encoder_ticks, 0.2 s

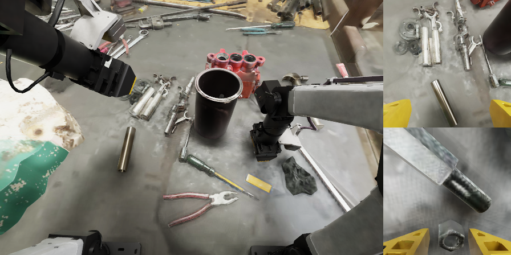R joints 7 104 58 -46 3 94, 292 -199 16, -1 -6 -100, -100 -6 1, 34. L joints -2 77 85 -67 14 20, 318 183 281, 50 -24 -83, -43 -90 0, 68. Camera 33 21 546, 54 -1 -84, 2 -100 2
2129,3229,2711,1528,2086,3121,34,2030,2925,3015,1290,2202,2278,68

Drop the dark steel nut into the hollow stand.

2129,3229,2711,1528,2086,3121,0,2030,2925,3015,1290,2202,2278,69
